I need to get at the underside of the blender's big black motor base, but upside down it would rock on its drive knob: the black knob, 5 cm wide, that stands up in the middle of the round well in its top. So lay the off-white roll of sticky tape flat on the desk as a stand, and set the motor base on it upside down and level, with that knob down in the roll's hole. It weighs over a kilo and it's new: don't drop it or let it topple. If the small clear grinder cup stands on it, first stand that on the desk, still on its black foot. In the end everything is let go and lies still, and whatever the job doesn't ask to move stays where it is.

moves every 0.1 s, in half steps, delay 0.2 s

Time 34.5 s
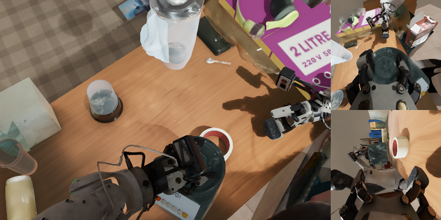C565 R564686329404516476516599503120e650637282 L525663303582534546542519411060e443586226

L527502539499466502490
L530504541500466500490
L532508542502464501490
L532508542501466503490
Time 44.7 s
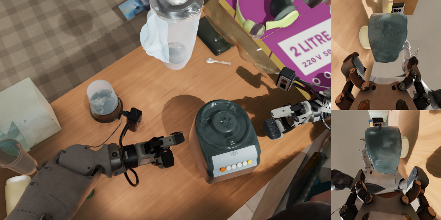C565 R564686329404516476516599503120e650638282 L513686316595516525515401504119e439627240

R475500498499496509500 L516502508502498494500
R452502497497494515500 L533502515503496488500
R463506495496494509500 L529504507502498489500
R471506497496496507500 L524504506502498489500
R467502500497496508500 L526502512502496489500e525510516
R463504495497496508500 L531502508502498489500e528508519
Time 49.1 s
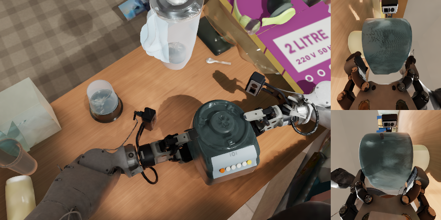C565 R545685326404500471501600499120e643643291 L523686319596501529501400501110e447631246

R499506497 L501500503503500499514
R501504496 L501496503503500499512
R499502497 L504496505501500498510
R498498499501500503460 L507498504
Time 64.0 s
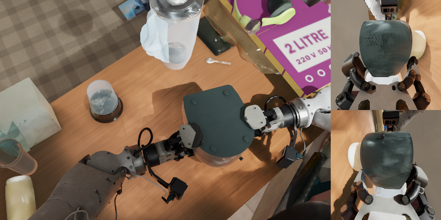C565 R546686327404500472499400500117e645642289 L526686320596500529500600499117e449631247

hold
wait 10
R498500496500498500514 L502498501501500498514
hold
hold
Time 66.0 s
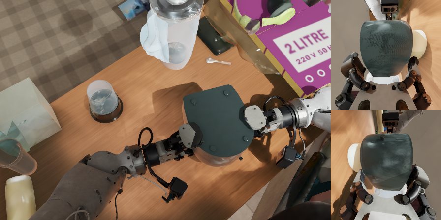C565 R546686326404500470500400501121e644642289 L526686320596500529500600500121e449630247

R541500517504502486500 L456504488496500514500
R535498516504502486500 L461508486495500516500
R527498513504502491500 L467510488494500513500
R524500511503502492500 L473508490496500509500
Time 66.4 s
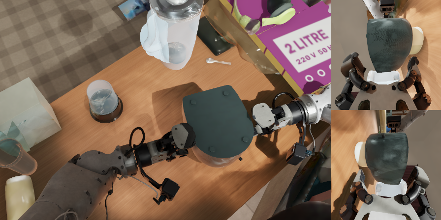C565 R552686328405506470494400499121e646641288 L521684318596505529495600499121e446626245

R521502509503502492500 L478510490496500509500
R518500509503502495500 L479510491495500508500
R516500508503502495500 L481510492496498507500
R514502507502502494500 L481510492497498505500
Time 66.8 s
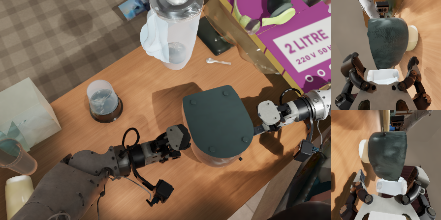C565 R556685329405511470489401497121e647640286 L517684317595511529490599498121e444622244

R514502507 L481510492497500505500
R516502505501502496500 L481510492496500507500
R513502506 L484510495496500507500
R508500505 L489510495
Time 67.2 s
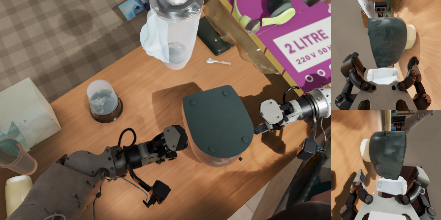C565 R557685329405514470487401496121e648639285 L515684317595513529488599497121e444620243

R505502503 L492510495e490506493
R505502503 L492512495e490506493
R505502503 L492508497
R505502503 L493510496
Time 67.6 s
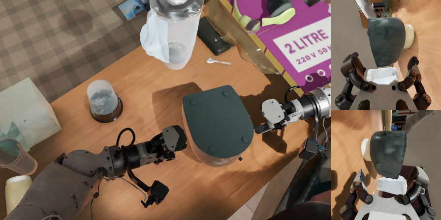C565 R558685330405515471486401496121e648639285 L514684316595515529486599496121e443619242

R503502502 L495508497
L497504498
L498504499
hold
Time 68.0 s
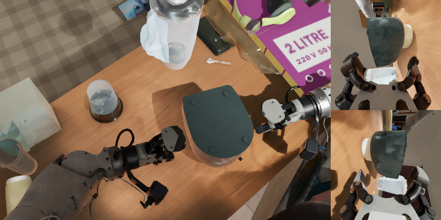C565 R559685330405515471486401496121e649639285 L514685316595515529485599495121e442619242

hold
hold
hold
hold
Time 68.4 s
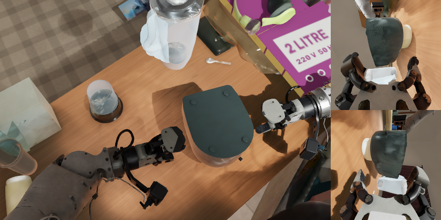C565 R559686330405515471485401496121e649639284 L513685316594516529485599495121e442620242

hold
hold
hold
hold
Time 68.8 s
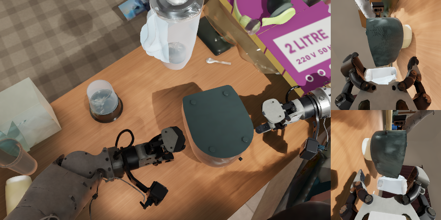C565 R559686330405515471485401496121e649639284 L513685316594516529485599495121e442620242

hold
hold
hold
hold
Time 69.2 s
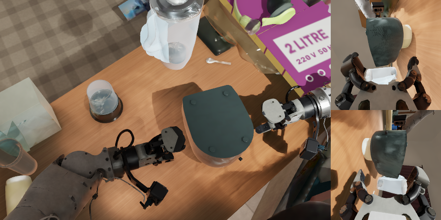C565 R559686330405515471485401496121e649639284 L513685316594516529485599495121e442620242

hold
hold
hold
hold
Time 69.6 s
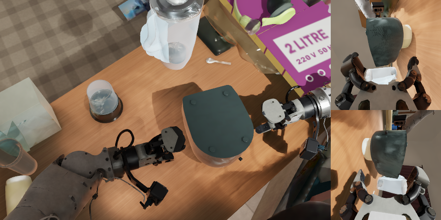C565 R559686330405515471485401496121e649639284 L513685316594516529485599495121e442620242

done
